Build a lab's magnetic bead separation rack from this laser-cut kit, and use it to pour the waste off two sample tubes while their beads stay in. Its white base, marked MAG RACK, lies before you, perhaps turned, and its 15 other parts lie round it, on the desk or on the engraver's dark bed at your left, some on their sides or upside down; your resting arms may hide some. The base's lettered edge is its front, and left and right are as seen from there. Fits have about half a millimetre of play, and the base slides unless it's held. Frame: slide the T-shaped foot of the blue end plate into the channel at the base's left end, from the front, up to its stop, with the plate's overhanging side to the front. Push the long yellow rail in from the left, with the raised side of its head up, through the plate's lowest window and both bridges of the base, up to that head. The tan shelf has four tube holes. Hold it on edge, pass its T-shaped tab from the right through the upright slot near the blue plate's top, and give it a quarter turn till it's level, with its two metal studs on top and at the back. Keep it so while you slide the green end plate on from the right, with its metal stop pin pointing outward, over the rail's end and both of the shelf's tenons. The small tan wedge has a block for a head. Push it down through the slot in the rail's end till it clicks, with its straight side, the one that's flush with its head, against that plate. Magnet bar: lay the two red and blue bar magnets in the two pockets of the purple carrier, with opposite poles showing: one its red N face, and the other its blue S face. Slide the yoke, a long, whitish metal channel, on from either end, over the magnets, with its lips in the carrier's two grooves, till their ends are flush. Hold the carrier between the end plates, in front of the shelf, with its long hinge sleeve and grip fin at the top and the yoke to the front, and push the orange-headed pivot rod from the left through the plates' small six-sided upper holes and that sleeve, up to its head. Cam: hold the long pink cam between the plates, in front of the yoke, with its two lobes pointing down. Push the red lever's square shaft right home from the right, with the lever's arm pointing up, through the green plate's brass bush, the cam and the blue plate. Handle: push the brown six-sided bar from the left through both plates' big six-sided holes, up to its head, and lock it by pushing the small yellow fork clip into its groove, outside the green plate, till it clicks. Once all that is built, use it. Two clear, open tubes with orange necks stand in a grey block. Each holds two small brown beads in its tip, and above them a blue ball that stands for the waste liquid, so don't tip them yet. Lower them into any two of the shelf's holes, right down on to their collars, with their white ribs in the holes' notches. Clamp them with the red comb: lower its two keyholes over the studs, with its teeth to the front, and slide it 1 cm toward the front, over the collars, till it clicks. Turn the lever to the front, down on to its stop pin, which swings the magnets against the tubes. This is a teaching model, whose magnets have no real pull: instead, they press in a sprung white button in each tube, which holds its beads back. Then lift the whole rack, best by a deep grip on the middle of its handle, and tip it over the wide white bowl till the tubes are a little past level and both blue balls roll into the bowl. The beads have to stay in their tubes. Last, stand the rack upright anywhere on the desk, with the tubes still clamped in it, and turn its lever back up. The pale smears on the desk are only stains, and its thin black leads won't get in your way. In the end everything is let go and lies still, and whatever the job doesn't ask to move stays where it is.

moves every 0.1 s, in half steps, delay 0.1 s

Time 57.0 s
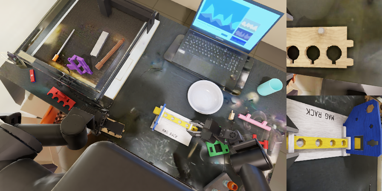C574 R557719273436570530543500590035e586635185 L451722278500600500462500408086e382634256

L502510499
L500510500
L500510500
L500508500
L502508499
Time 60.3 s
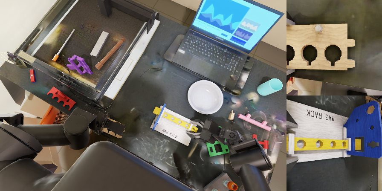C574 R557719273436571530543501590051e586635184 L451726278499600500461499408071e384635256

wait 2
L499470498
L499440498
L504412503489492492490
L503398501477484487490
L502390512476480485490
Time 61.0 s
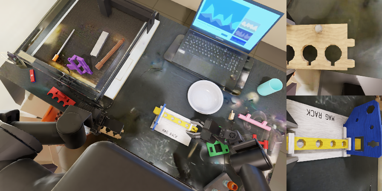C574 R557719273436571530543500590051e586635184 L451713276502600492466493406071e380631258

L502390508476480485490
L500390509477480487490
L499392507476480488490
L500436509489488492490
L500480509
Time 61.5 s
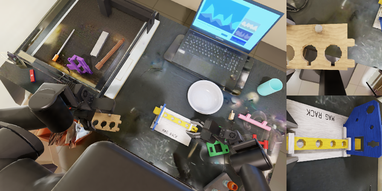C574 R557719273436571530543500590051e586635184 L451687276516594470480474406071e374623260

hold
L502498504
L502498504
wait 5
L505502502497498499490e504504503
L516512505492494498490e514518504
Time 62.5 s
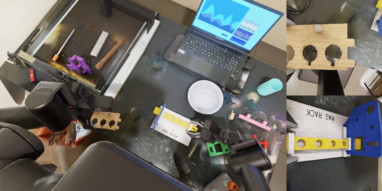C574 R557719273436571530543500590051e586635184 L451686277517594471481474405071e374622259

L534524509485488492490e528534506
L558528512479484486490e541548510
L584528521474484482490e560560518
L612518524469484476490e578566531
L639502528464486471490e596564544
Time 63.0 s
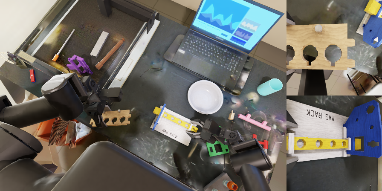C574 R557719273436571530543500590051e586635184 L465692278531584456488457410071e384633262

L659480531464490467490e611556555
L673456528463494465490e620544563
L679432525465498464490e627528568
L672414522468502465490e628512570
L658402516471506470490e622496567
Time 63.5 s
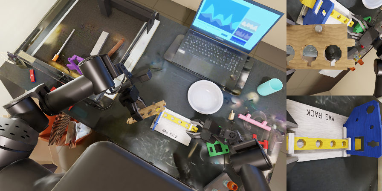C574 R557719273436571530543500590051e586635184 L506683282554551433477432430071e411644275

L637400511475508475490e612484561
L610408507482508478490e593478550
L580428505487506484490e569478536
L547456502494504492490e542484523
L519480501e519492510
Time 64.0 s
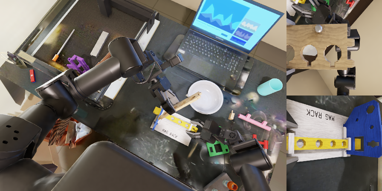C574 R557719273436571530543500590051e586635184 L533662283558526423461426445071e433641286

L504496500
hold
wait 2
L512506484e510504493
L535514454e525516478
L538518444e528520472
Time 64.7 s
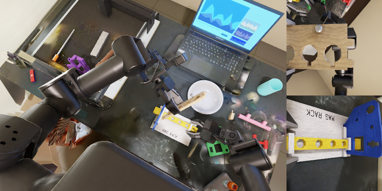C574 R557719273436571530543500590051e586635184 L537662281558526423460427445071e436641287

L521508462e516512483
L503502489
hold
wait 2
R518482491
R535464481
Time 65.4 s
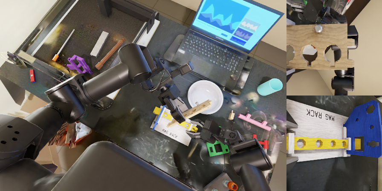C574 R558718273436571530543500590051e587634184 L541663275557526422460426446071e439643284

R537428480500498496473
R527400483501494493473
R519384490504490491482
R520384491506490490495
R517382493505488488500
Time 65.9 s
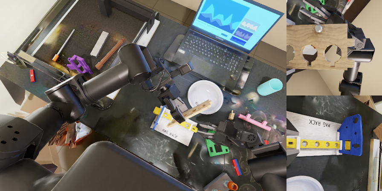C574 R565697269438573528539497592025e596623175 L541663275557526422460426446071e439643284

R517382493504488486500
R513380495506486486500
R512382496508486485500
R508380498508486482500
R506380499508484480500
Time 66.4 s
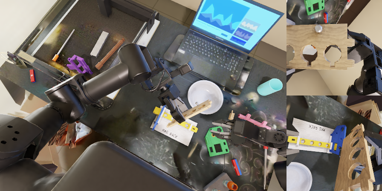C574 R568667267444579525528489596025e603608170 L541663275557526422460426446071e439643284

R500380500509480479500
R498380501511480478500
R496382505511478474500
R490384507512476471500
R481394510513474473500
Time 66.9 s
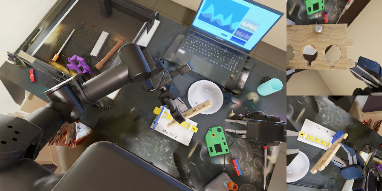C574 R568638267457588521507480598025e606598172 L541663275557526422460426446071e439643284

R479404511513474473500
R475422513515474472500
R473434512515474472500
R467456511510474472500
R465472514512474471500e505472547
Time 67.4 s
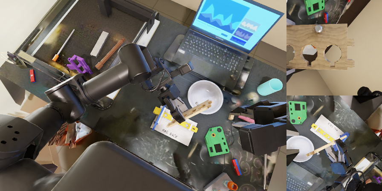C574 R563618269475594523479472594025e608597183 L541663275557526422460426446071e439643284

R459500517510472472500e504472541
R464518517511474469500
R462542513508478477500
R464560510505482484500
R470566507501486486500e499502519
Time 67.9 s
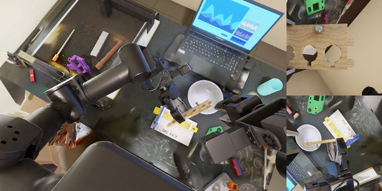C574 R554622274493595529453471583025e608595193 L541663275557526422460426446071e439643284

R478544501500490491500e501488511
R488532499499494494500
R491534505502496495500
R489538501
R490534498499496498500
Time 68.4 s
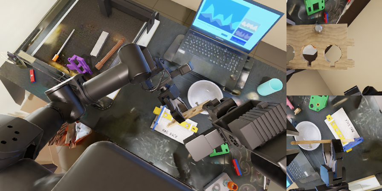C574 R551631276498595531446473580025e607596196 L541663275557526422460426446071e439643284

R492526498e502492504
R493520499e502488504
R497514499501498497500
R497512499
R496512497
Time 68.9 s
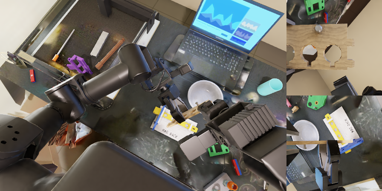C574 R549638276499595531444473578025e607596197 L541663275557526422460426446071e439643284

R496512500499498498500
R496514500
R497512499
R498508496e501490502
R499504498e501488502
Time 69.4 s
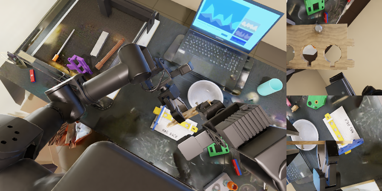C574 R548640277499595531443474578025e607596197 L541663275557526422460426446071e439643284

hold
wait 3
R500504500
R499508503
R501510506
R503512505499498498500
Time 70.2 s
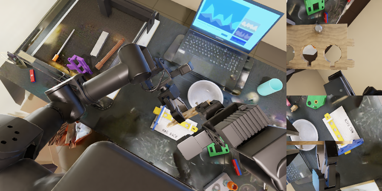C574 R548641277499595531443474578025e607595197 L541663275557526422460426446071e439643284

R501508502
R499508503
R499510503
R499512503
R499512503
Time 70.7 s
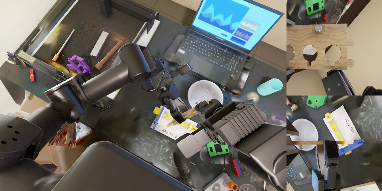C574 R549643278500595531442475577025e607596198 L541663275557526422460426446071e439643284

R499512503
R499514503e501494502
R499514503e501494502
R502508504
R502508504
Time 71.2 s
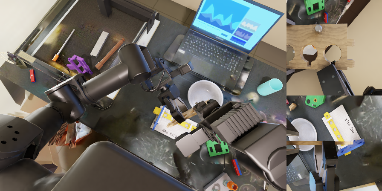C574 R548645278499595531442475577025e607595199 L541663275557526422460426446071e439643284

R500510504
R500512504
R499514503
R499512503
R499512503
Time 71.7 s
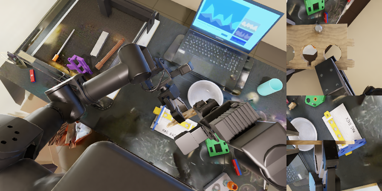C574 R549647280500595531442475577025e606596199 L541663275557526422460426446071e439643284

R499512503
R501512502
R499512503
R499512503
R498508501500500500476
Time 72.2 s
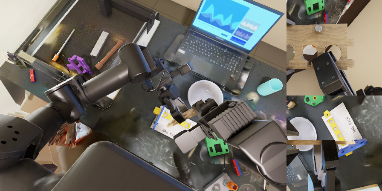C574 R549650280500595531442475577025e606597200 L541663275557526422460426446071e439643284

R500506500500500500476
R499504498500500500487
R499502498498500501493
R499502498498500501493
R501502497500500500493
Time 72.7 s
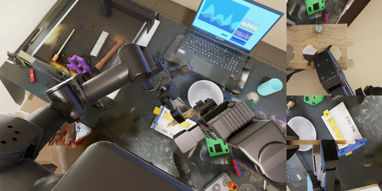C574 R548650281499595531442474577008e606597200 L541663275557526422460426446071e439643284

R501502497
R500502500
R500502500
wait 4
L500500500500500500517
L502500499500500500517
L502500499500500500514
